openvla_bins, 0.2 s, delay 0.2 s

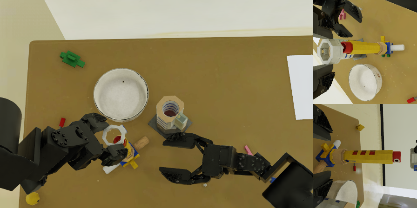R 17 140 1040, -95 -6 29, 14 -96 26, 59. L -98 74 886, 40 -5 92, -58 -79 21, 48. Camera 1156, 0 -27 -96

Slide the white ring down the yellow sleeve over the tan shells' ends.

128 128 128 128 128 128 183 129 130 130 128 128 128 10
